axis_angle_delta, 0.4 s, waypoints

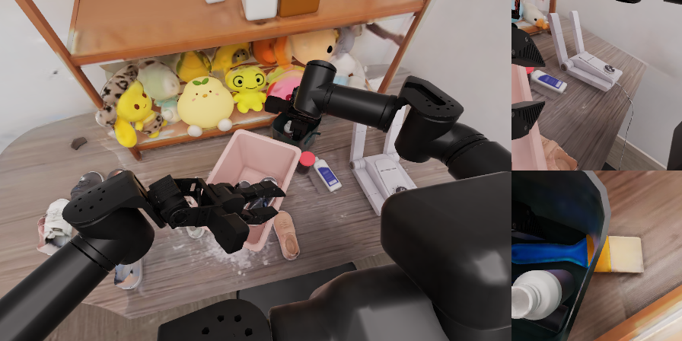R 538 -36 17, -5 5 -100, 87 -49 -7, 42. L 253 118 250, 14 -80 -58, -54 43 -72, 44. Camera 70 200 781, 46 -9 -88, -19 -98 0

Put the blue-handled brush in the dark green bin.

right rotation: -0.94 0.35 0.06 0.1; gripper: 0.0
left position: 0.0 0.0 0.0; rotation: -0.13 0.98 0.12 0.1; gripper: 4.5
